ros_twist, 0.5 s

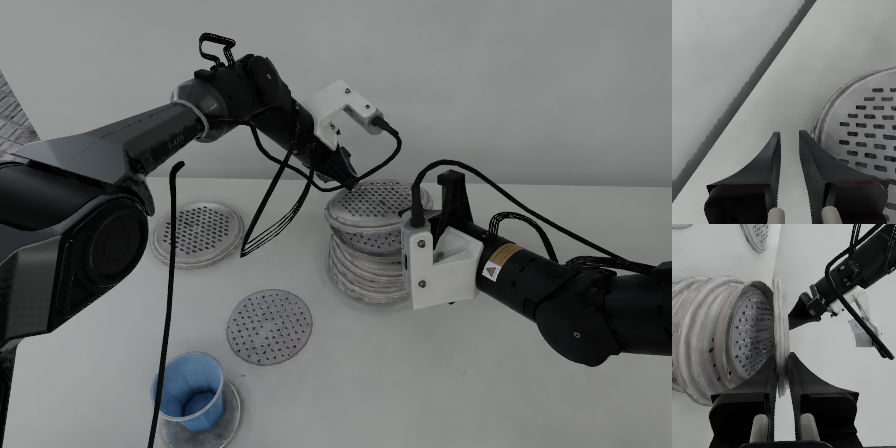R 376 -60 147, 81 50 -31, 26 17 95, 12. L 513 23 114, 34 -53 -78, -85 -53 0, 16. Camera 23 48 496, 70 -3 -71, -1 -100 3

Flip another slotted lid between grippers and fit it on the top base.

right_twist: {linear: {x: 0.001, y: 0.000, z: -0.012}, angular: {x: 0.00, y: 0.00, z: 0.00}}
right_gripper: {position: 0.000}
left_twist: {linear: {x: -0.001, y: 0.000, z: -0.002}, angular: {x: 0.00, y: 0.00, z: 0.00}}
left_gripper: {position: 0.016}
